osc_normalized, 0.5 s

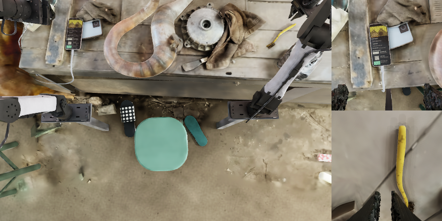R 387 -573 79, -3 8 -100, -87 -50 -2, 14. L 272 369 292, 47 -5 -88, -15 -99 -2, 78. Camera -168 -30 904, 19 0 -98, -1 -100 -1

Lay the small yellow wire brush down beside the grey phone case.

[0.004, -0.172, -0.175, -0.018, 0.012, 0.010, 0.23, -0.001, -0.001, -0.012, 0.005, 0.004, 0.009, -0.64]
